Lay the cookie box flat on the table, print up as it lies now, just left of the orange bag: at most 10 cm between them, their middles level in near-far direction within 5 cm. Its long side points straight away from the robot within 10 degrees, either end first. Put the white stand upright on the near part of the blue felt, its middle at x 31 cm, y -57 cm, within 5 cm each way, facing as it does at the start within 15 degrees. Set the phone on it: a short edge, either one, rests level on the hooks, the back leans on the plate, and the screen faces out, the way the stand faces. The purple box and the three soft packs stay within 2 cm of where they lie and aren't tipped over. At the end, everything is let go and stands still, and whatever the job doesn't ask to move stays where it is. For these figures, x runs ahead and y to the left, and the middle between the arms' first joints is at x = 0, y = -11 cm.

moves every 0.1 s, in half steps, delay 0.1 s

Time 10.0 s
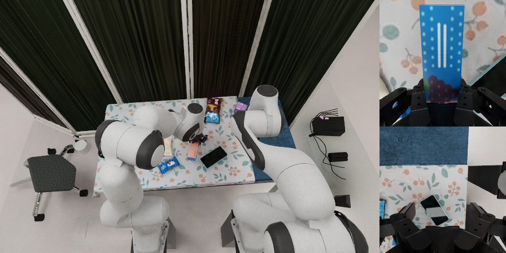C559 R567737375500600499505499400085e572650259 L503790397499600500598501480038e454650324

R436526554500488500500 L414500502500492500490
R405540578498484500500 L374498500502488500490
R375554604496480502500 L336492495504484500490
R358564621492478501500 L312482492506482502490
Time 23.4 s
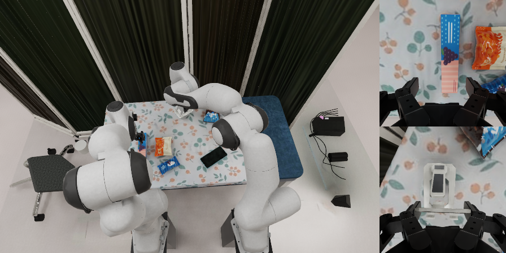C559 R484778451501600500558500418067e545677355 L421772387499600499600501507074e448642294

hold
hold
R498504502
R498504504
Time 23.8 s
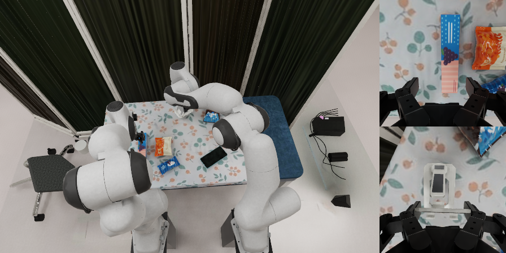C559 R484777450500600500558500418067e545676355 L421771387499600499600501507074e448642294

R498504506
R498502506
R498502506
R498502506
R498502506
R514496497
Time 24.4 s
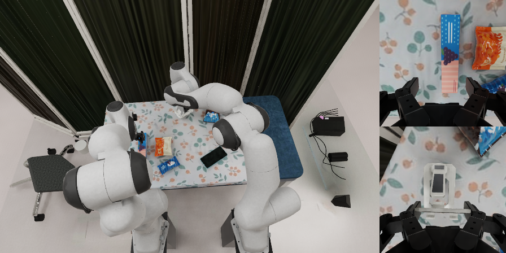C559 R484777450500600500558500419067e545676355 L421772387499600499600501507074e448642294

R531488488
R570472467
R606456443500498500490
R642452419
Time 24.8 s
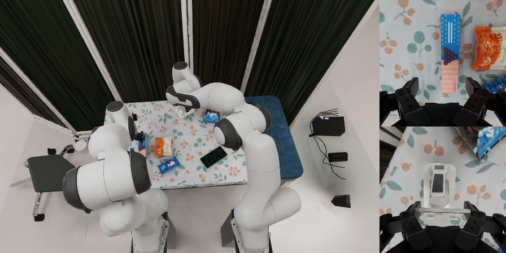C559 R488777450499600500558500419067e548673353 L421772387499600499600501507074e448642294

R665454401500496498490
R676466387
R678478381502496496490
R674488381502496496490
